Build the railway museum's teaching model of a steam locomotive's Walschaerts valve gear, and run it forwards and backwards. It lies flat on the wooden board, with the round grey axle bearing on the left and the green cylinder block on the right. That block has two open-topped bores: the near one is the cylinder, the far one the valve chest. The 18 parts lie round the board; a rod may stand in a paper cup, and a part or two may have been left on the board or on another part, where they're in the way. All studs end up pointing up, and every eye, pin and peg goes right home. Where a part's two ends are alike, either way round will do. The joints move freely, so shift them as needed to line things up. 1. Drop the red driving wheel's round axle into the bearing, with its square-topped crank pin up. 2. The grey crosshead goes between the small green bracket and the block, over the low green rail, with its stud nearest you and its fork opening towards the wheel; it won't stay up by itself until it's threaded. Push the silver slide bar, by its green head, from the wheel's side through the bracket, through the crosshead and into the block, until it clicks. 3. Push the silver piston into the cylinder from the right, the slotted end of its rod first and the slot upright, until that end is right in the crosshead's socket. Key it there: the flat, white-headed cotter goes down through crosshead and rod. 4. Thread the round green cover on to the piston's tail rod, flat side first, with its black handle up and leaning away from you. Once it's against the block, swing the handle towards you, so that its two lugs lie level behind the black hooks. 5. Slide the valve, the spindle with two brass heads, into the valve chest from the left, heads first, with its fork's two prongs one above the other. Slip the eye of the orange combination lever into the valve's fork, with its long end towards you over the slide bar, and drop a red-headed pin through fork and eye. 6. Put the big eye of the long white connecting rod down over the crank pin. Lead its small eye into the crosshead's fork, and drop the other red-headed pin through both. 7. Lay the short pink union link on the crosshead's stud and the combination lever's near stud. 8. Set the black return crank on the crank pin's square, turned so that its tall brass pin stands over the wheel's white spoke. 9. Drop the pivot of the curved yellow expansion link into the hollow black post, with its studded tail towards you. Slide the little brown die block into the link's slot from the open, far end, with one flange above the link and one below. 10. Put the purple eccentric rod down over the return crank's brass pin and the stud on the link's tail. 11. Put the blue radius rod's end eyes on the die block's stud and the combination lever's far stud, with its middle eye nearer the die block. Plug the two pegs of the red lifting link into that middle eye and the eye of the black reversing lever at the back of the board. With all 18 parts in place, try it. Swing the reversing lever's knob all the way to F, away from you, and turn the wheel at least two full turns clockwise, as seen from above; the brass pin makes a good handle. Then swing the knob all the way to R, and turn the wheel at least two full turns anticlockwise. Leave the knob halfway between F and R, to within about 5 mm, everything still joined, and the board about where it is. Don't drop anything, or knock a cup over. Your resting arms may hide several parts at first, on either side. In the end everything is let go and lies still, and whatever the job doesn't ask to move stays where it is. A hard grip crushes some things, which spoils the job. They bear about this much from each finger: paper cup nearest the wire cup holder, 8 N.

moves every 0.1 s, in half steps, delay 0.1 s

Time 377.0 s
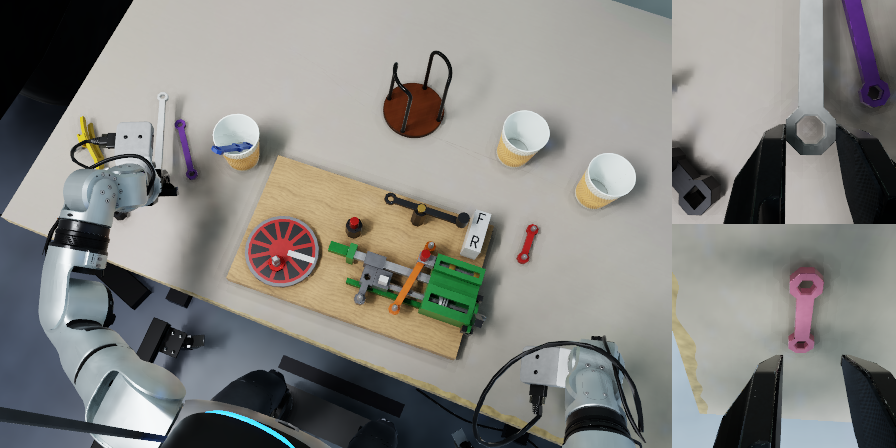C571 R589726266533594494522499598026e557658233 L430720344503587549600501492023e418680286

L554382473503560497490
L555404471503562497490e474422494
L552436468504562498490e474426485
L548458469503562501490
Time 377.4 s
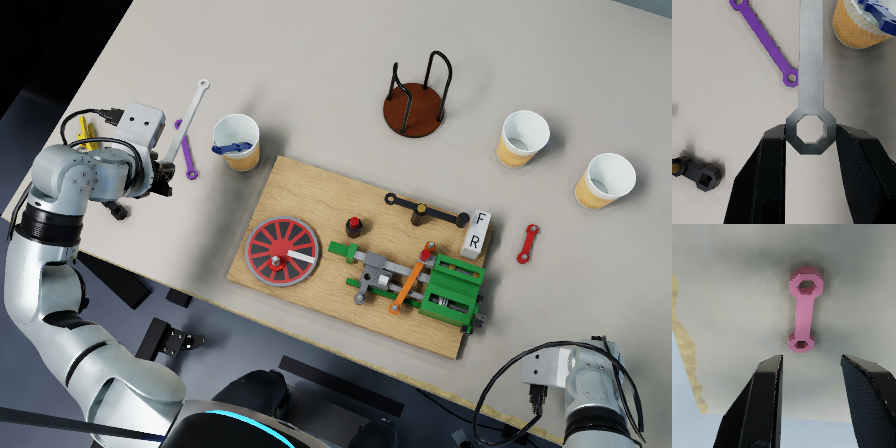C571 R589726266533594494522499598026e557658233 L437706339520587545592500461023e414670285

L555476471504564498490
L549482473506562500490
L548486476508562499490
L549486477506562500490
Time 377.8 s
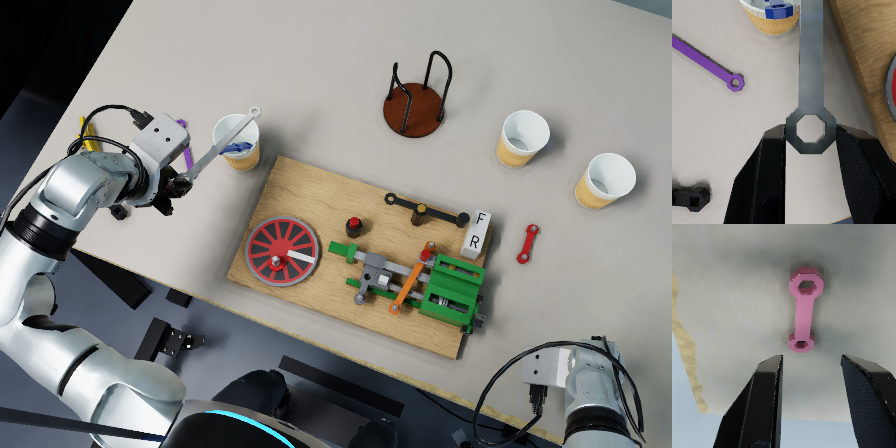C571 R589726266533594494522499598026e557658233 L448704331538587531566497425023e412662283

L549486477506564500490
L546488476506562500490
L542490476506562500490
L544486475508562499490
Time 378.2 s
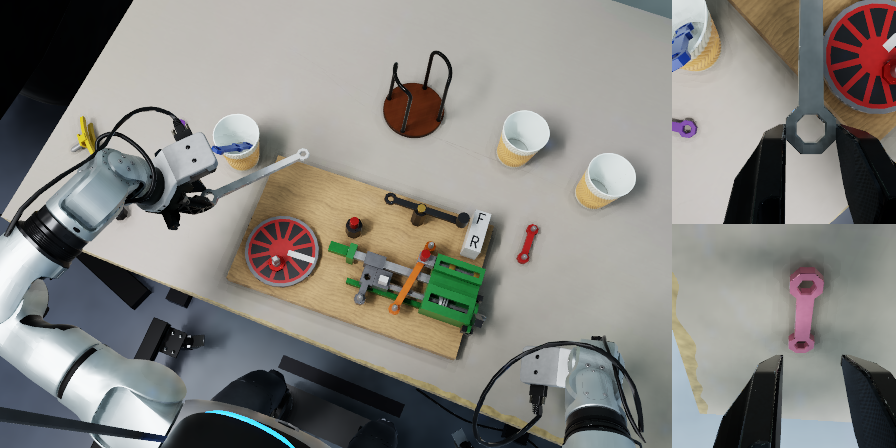C571 R589726266533594494522499598026e557658233 L456704325548587513533496406023e412661283

L544490475509564501490
L544496475509564501490
L544508475507562501490
L541518474506562500490
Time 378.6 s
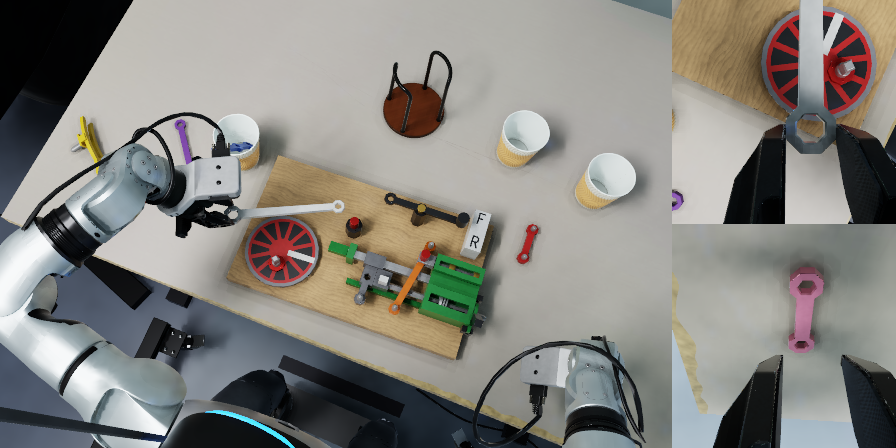C571 R589726266533594494522499598026e557658233 L464705320551586497499497400023e414664286

L539536475506562500490
L540548477508562499490
L541560479509560501490
L542566480509560501490
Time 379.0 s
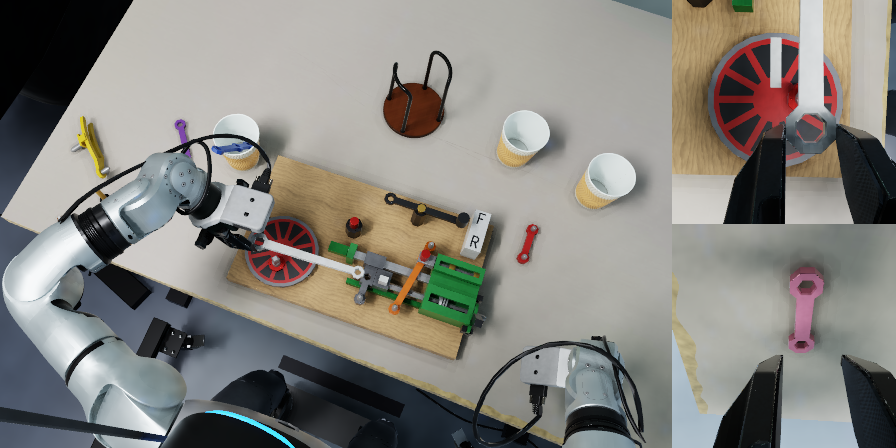C571 R589726266533594494522499598026e557658233 L473715312547585477461497408023e418670290

L523542493509540501490
L505514507509518501490
L497494514506502500490
L501490513
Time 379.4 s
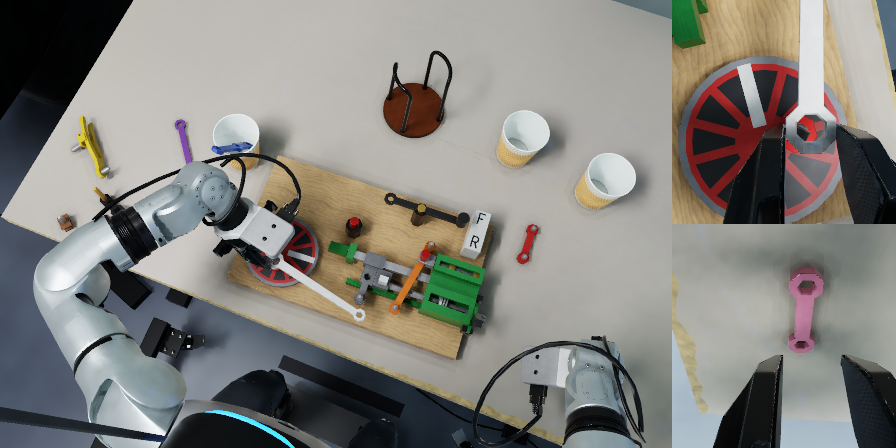C571 R589726266533594494522499598026e557658233 L475722310541586470445497416024e422675292

L503488512
L503486512
L502488510
L501492508
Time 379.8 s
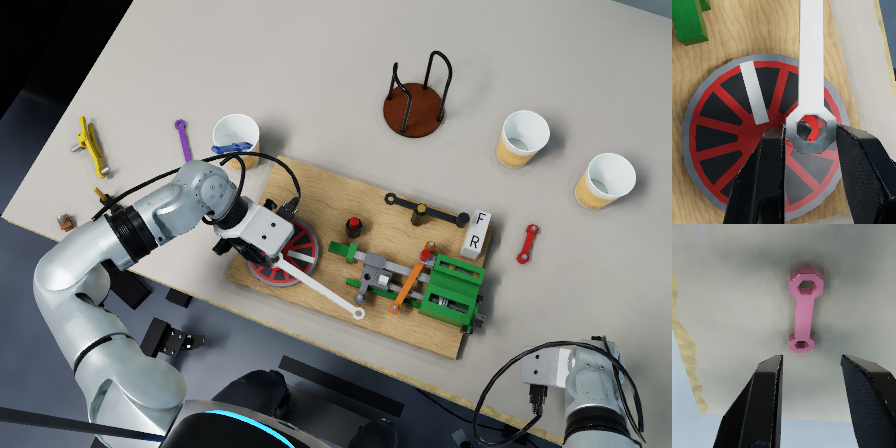C571 R589726266533594494522499598026e557658233 L475721311542586471445499416024e422675292

L500494506
L500496504
hold
hold
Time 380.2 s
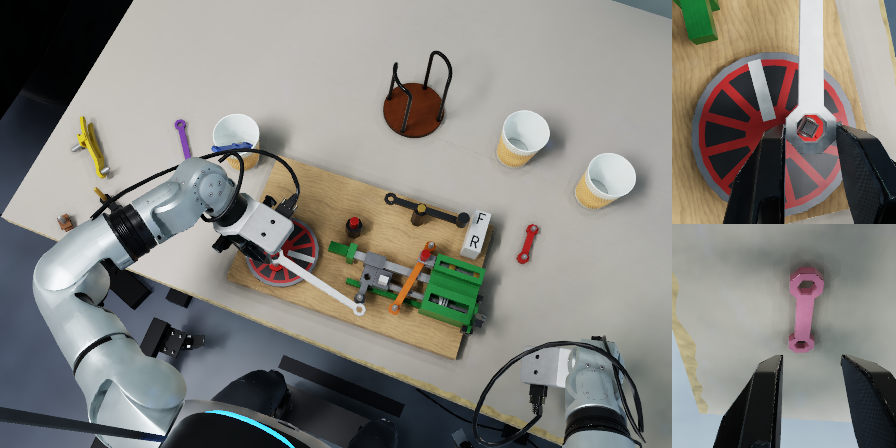C571 R589726266533594494522499598026e557658233 L475720311542586472446500416024e422675292

hold
L499506498501502502490
L497510499503504503490
L497510499
L498508496
L500506496
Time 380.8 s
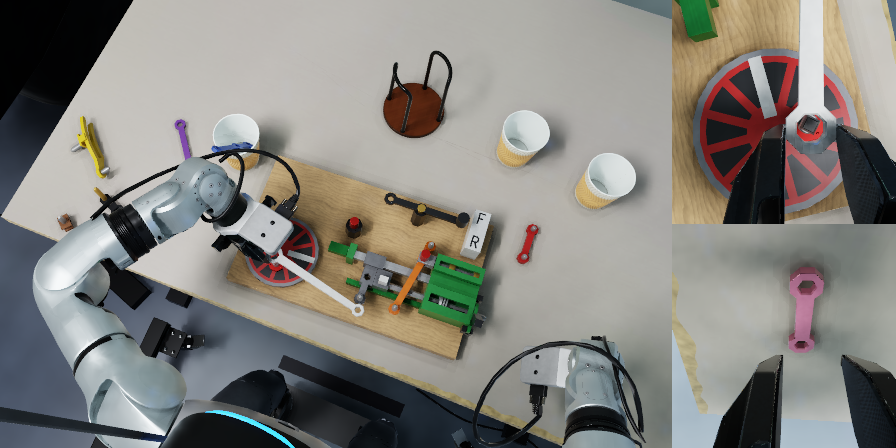C571 R589726266533594494522499598026e557658233 L475721312541587473444501417024e422675292

L500506496
L500506496
L500506496
L500504496
L500504496
hold
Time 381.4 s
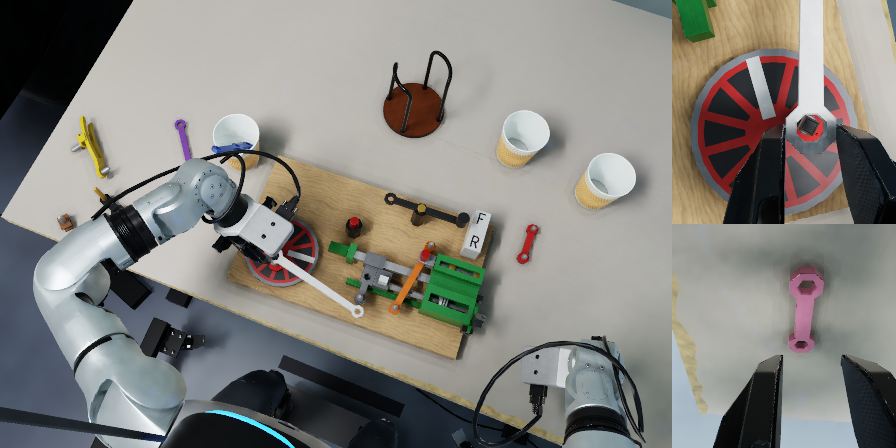C571 R589726266533594494522499598026e557658233 L475721311541587473444500417024e422675292

hold
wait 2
L500500500497498497490
L499502503495498493490
L499502503494498492490
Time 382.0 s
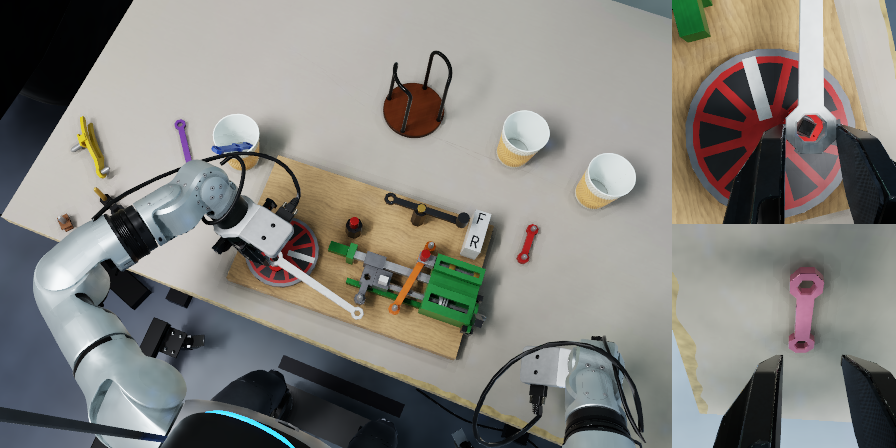C571 R589726266533594494522499598026e557658233 L475722311541587472444499417024e422675292

L503500503494498492490
L503500503498498494490
L503504501
L503508501
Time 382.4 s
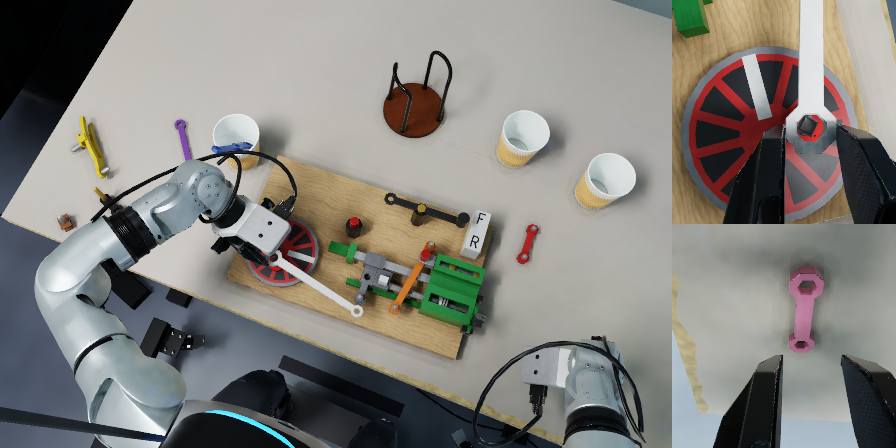C571 R589726266533594494522499598026e557658233 L475723311544585470445499416024e422676292

L503510501
L501512502
L498512501
L498510501e502494504
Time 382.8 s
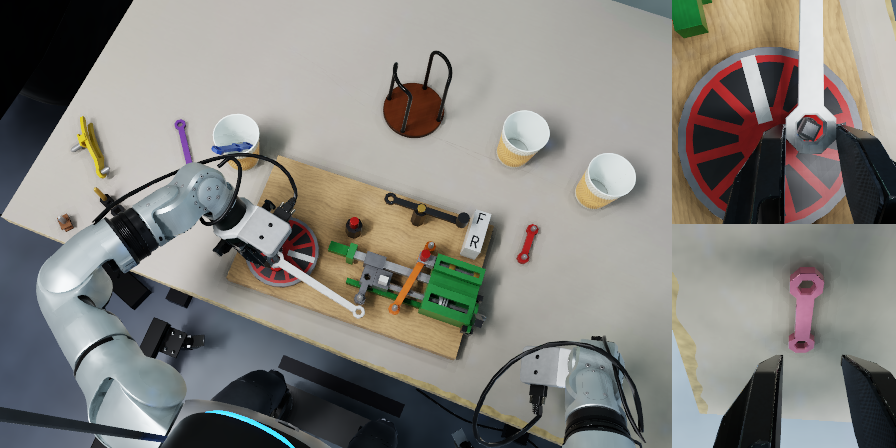C571 R589726266533594494522499598026e557658233 L475725311545584470445499416024e422677291

L498508501e502492504
L500506500
L500508500
L501510502
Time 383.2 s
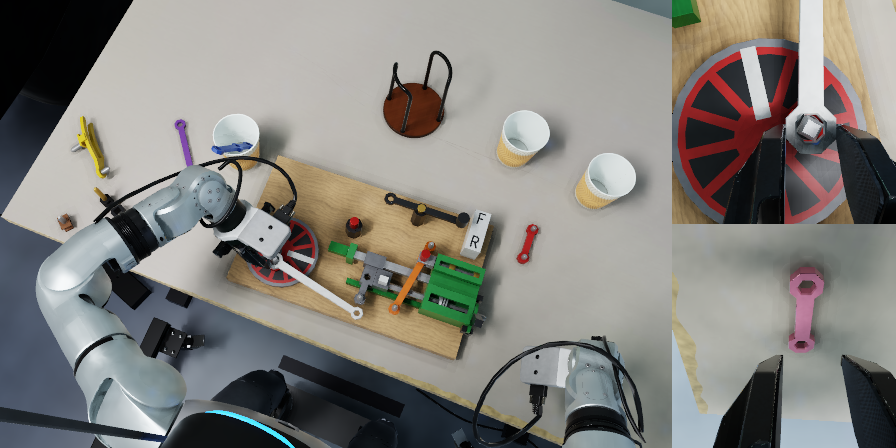C571 R589726266533594494522499598026e557658233 L475727311544585471445499416024e423677292

L503510501
L500510500
L500506500
hold
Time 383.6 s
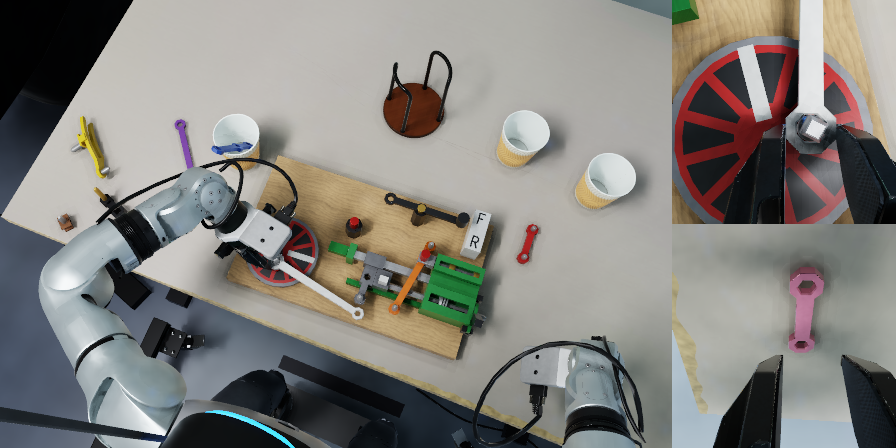C571 R589726266533594494522499598026e557658233 L475728311544585471445500416024e423677292

hold
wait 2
L496498502502498506490
L494498502506496510490
L493496503508496514490
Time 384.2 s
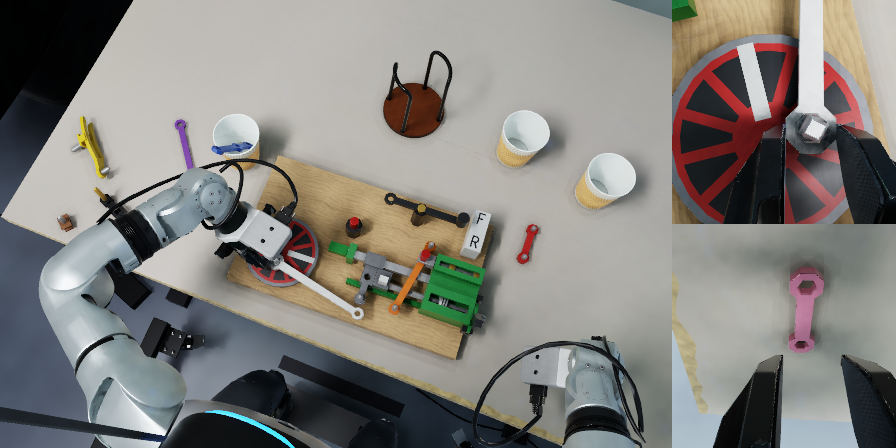C571 R589726266533594494522499598026e557658233 L475729311542586473447499415024e423677292

L492494506511496515490
L493496505506496510490
L495498504504498505490
L499498503
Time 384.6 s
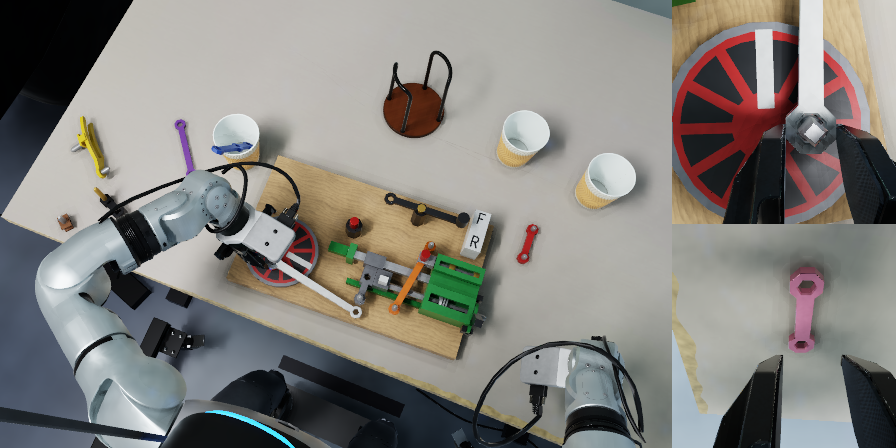C571 R589726266533594494522499598026e557658233 L474728312538589476448499415024e423676292

hold
hold
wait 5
L498498501501500502516
L500498500500500500516
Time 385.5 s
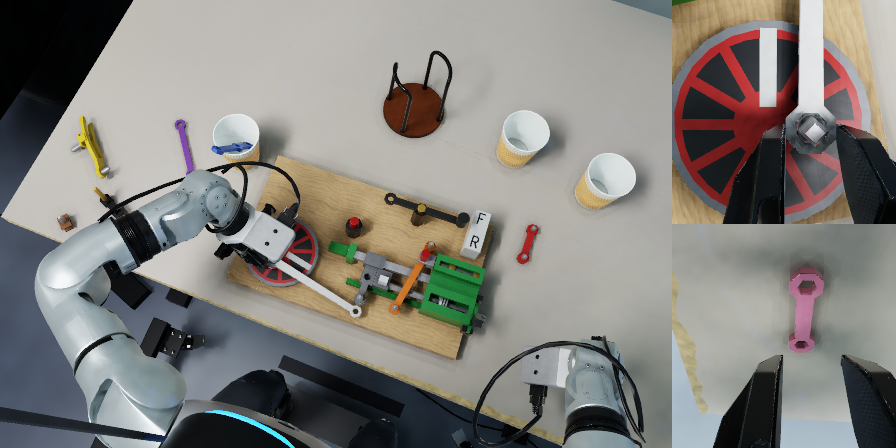C571 R589726266533594494522499598026e557658233 L474728312538590477448500415025e423676292

L500500500500500500513
hold
hold
hold
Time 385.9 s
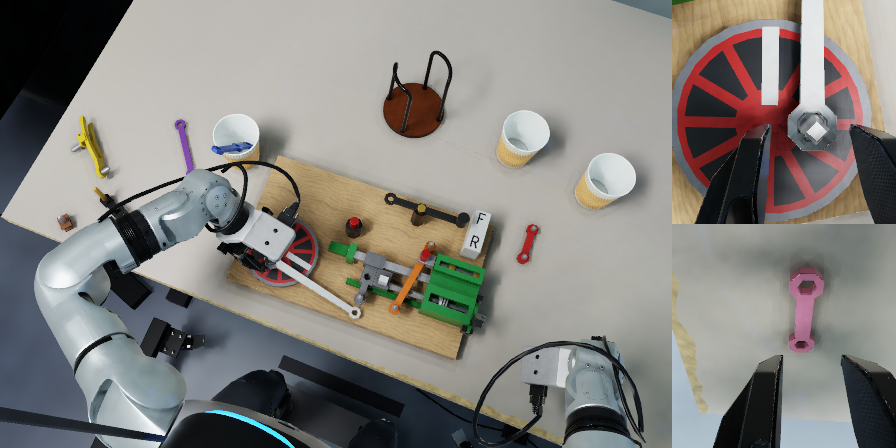C571 R589726266533594494522499598026e557658233 L474728312538590477448500415038e422675292

hold
L496488502
L491474504
L502460499495500493491
L520452492492500486491
L546472476489500479495
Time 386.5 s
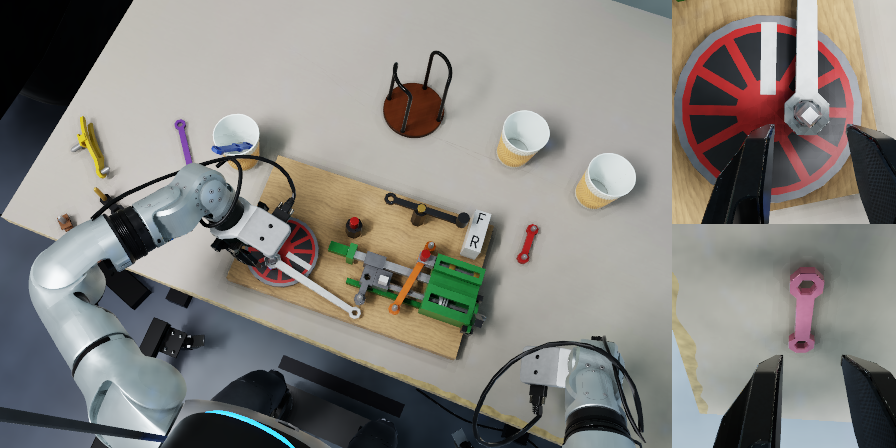C571 R589726266533594494522499598026e557658233 L473723312539588475448499415030e422674292

L562490466488498477500
L565502464488498477500
L544500475491498484500
L535500481493498488500
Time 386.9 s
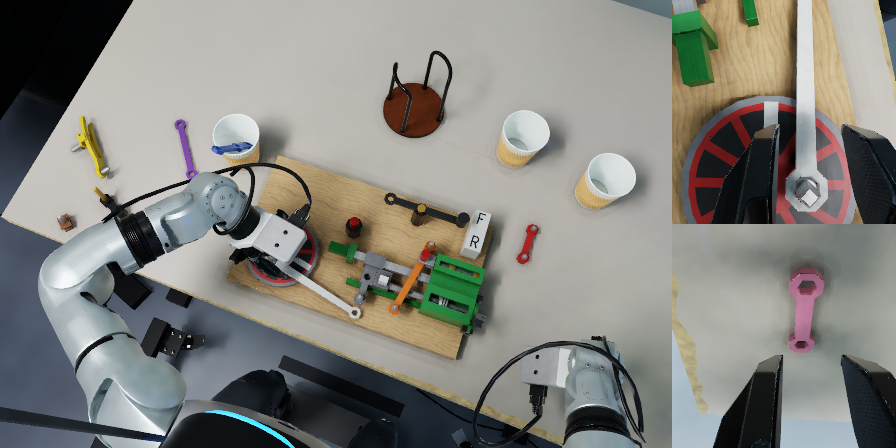C571 R589726266533594494522499598026e557658233 L483723306549581469448499415030e424677292

L534502482493498488500
L535502479493498488500
L527502482494498490500
L524500486494500492500
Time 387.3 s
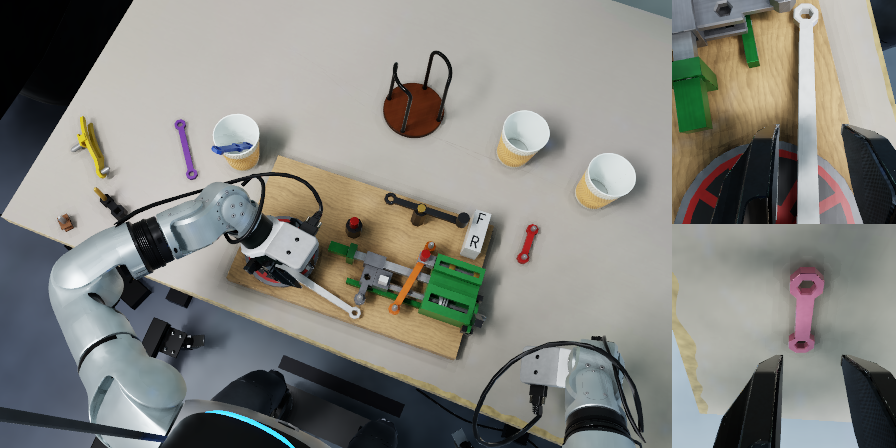C571 R589726266533594494522499598026e557658233 L488723303554577467449499414030e425679293

L521500487495500493500
L518500490496500495500
L515500489496498495500
L517500489495498493500
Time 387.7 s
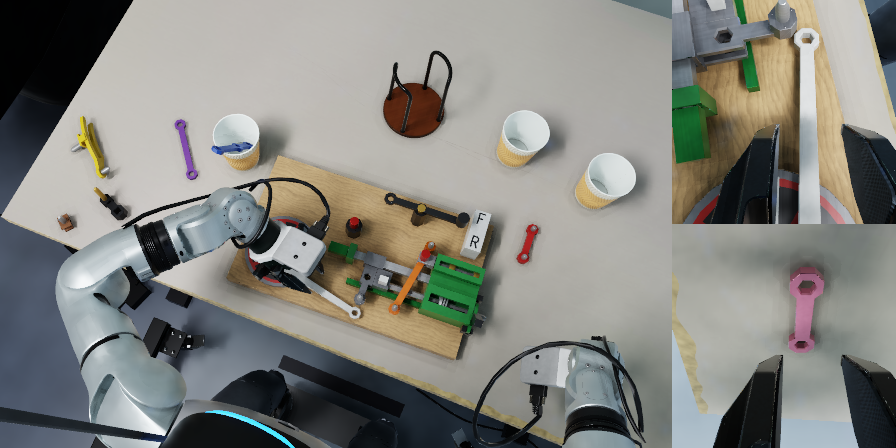C571 R589726266533594494522499598026e557658233 L491724302557574465449499414030e427681293

L515500489496500495500
L511498491
L507500495
L503500497
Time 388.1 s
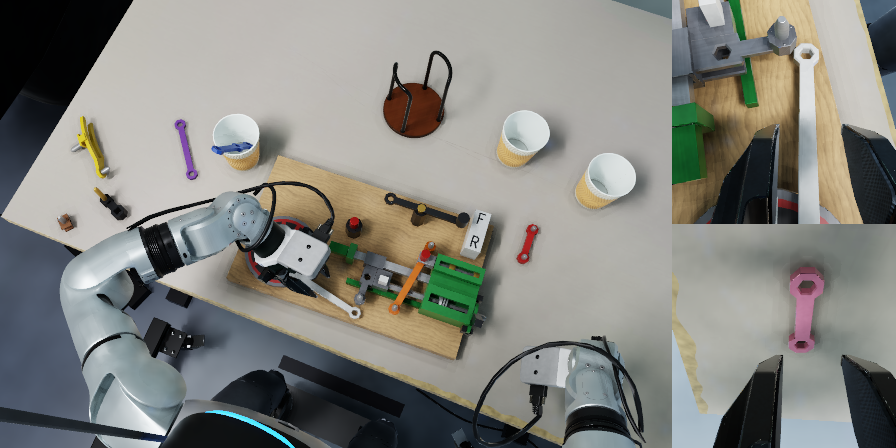C571 R589726266533594494522499598026e557658233 L493724300558573464449499414030e427682293

L503498497
hold
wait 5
L510514494500500500492
L519524488500500500492
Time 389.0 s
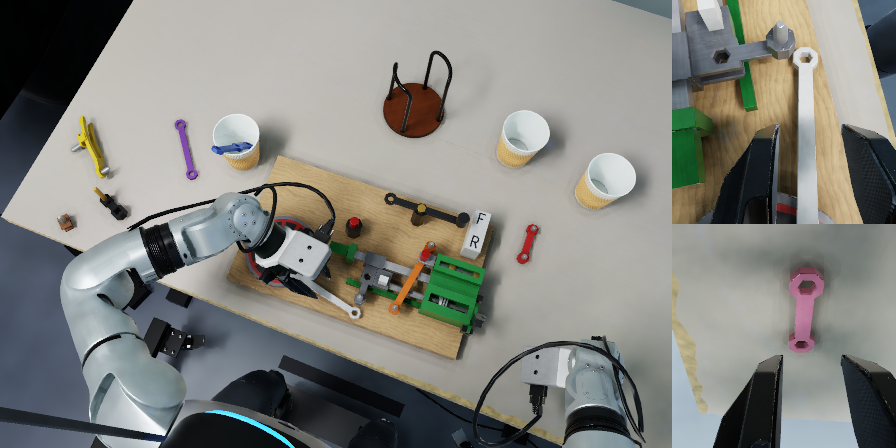C571 R589726266533594494522499598026e557658233 L495724299559572463448499414025e428683293

L519530488
L507524495
L505520496
L507520495
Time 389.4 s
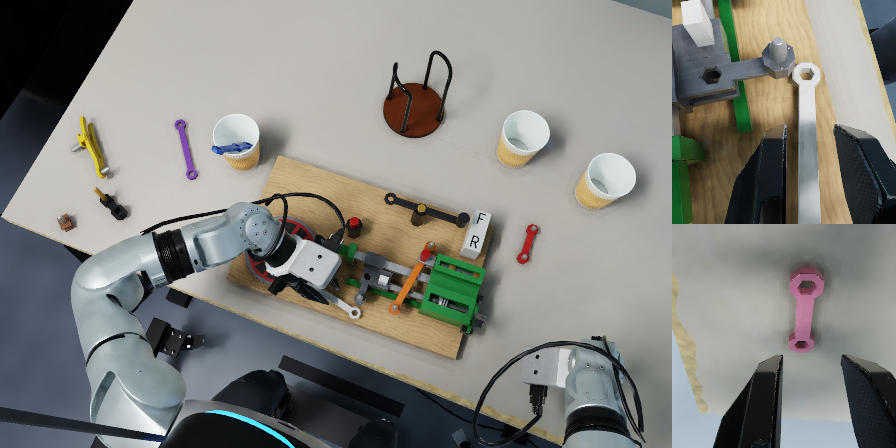C571 R589726266533594494522499598026e557658233 L497727298559572463448499414023e430685293

L508520494
L507520495
L503516497
L504516494
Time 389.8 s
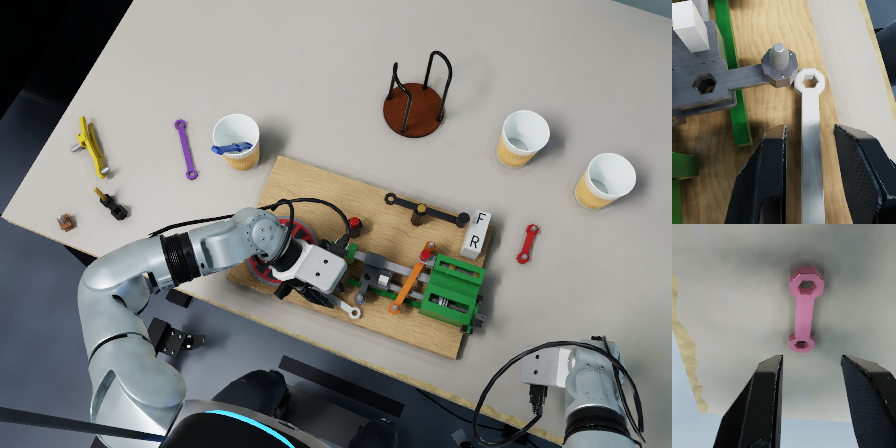C571 R589726266533594494522499598026e557658233 L499729297559572463448499414023e431686293

L504516494
L504516494
L501512497499500503494
L499510498499500503494
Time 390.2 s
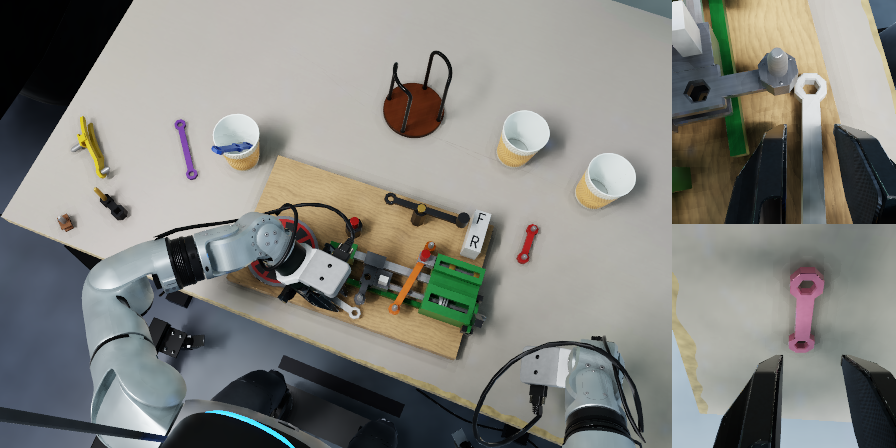C571 R589726266533594494522499598026e557658233 L500731296559572463448499414020e432687292

L497506499
L498504501
L498504501
L498504501
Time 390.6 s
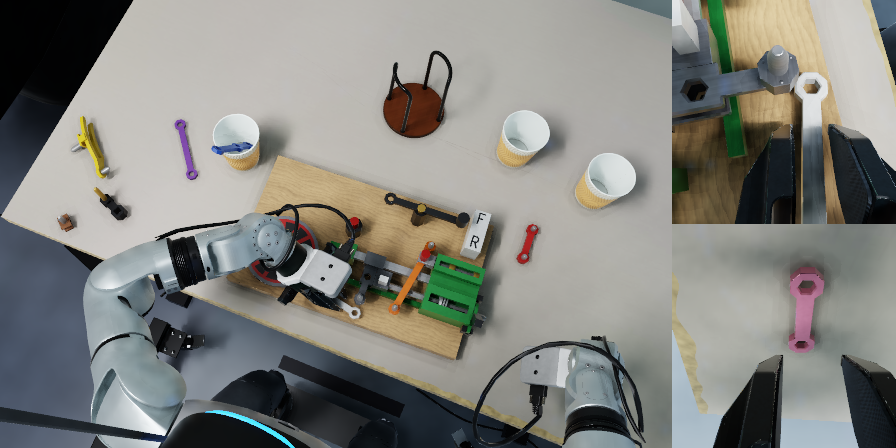C571 R589726266533594494522499598026e557658233 L500732296559572463449498414017e432687292

L499502498500502500482
L499502498500502500482
L499500498500500500491
L500500500500500500491
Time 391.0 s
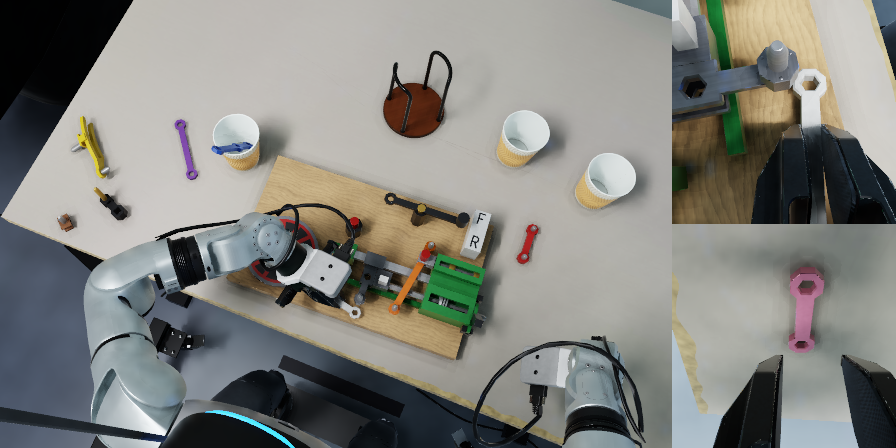C571 R589726266533594494522499598026e557658233 L500732296558572463448498415009e432687292

L500500500500500500491
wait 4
L499492498497502493491
L498484496494502485491
L502480504492496482491
L507480512491486484491
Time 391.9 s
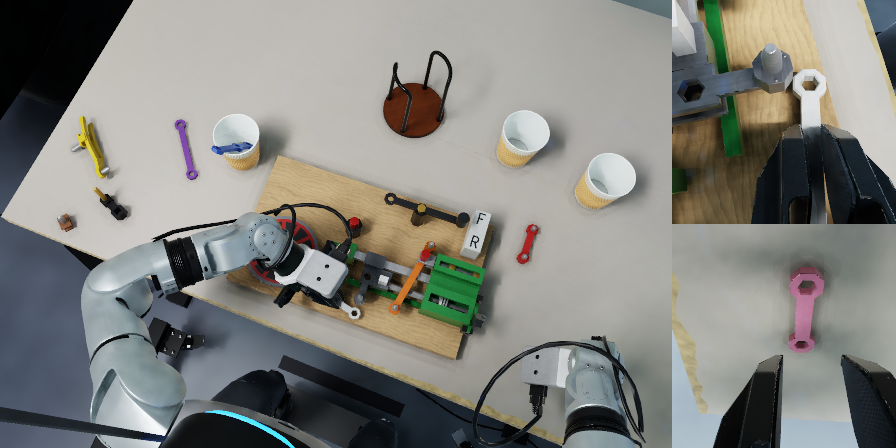C571 R589726266533594494522499598026e557658233 L500730296563567462448500414009e431688291

L509486516494482490491
L510492518496480495491
L510496518497480499491
L505498513498486501491
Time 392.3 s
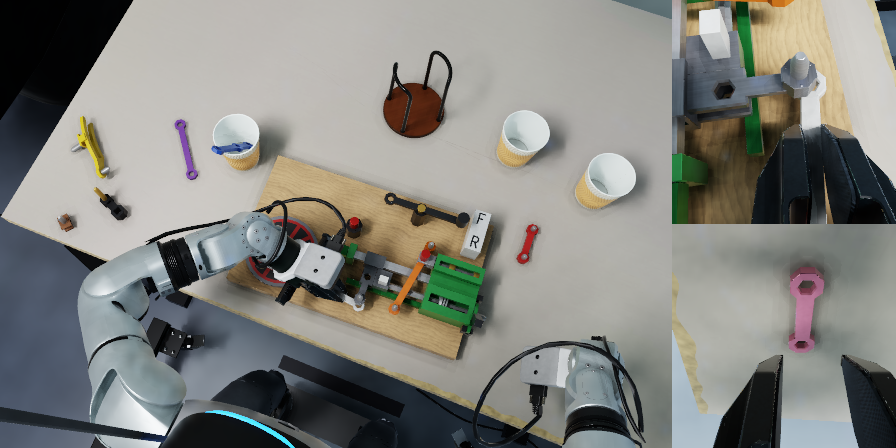C571 R589726266533594494522499598026e557658233 L501729299569565467457500410009e430688291

L505498513497486499491
L507496512499486498491
L506496510499488498491
L504496505499494498491
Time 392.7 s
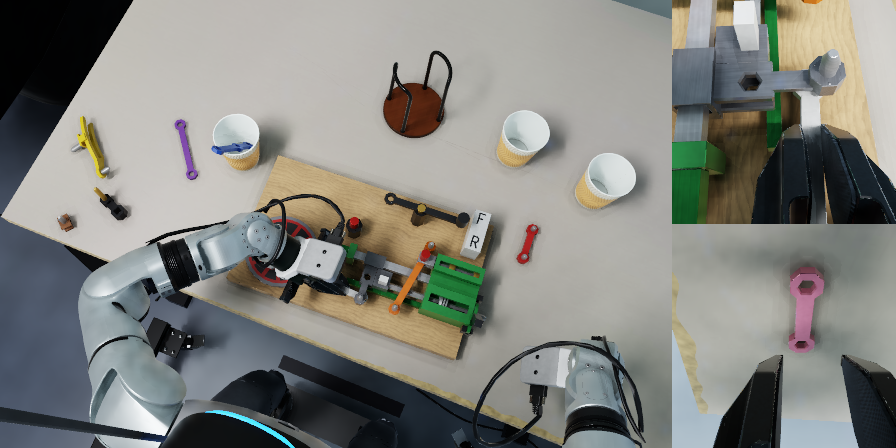C571 R589726266533594494522499598026e557658233 L502729301571565473464500407009e430689290

L503496501
hold
hold
hold
hold
